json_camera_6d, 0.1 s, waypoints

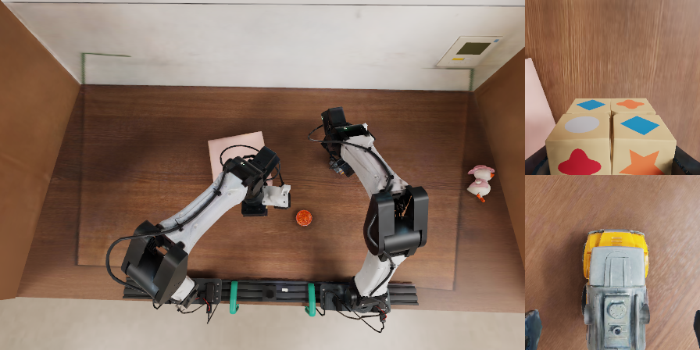R 270 -61 877, 37 9 92, 55 78 -30, 94. L -10 93 800, 16 40 90, -1 91 -40, 50. Camera 903, -1 -33 -94
{"right": {"position": [0.270, -0.061, 0.877], "rotation": [0.749, -0.619, -0.237, 0.550, 0.780, -0.300], "gripper": 0.094}, "left": {"position": [-0.010, 0.093, 0.800], "rotation": [0.987, -0.055, -0.153, -0.011, 0.915, -0.404], "gripper": 0.050}}

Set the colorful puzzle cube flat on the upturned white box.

{"right": {"position": [0.270, -0.061, 0.877], "rotation": [0.752, -0.615, -0.236, 0.546, 0.782, -0.300], "gripper": 0.095}, "left": {"position": [-0.042, 0.036, 0.761], "rotation": [0.976, -0.068, -0.208, -0.008, 0.939, -0.344], "gripper": 0.007}}
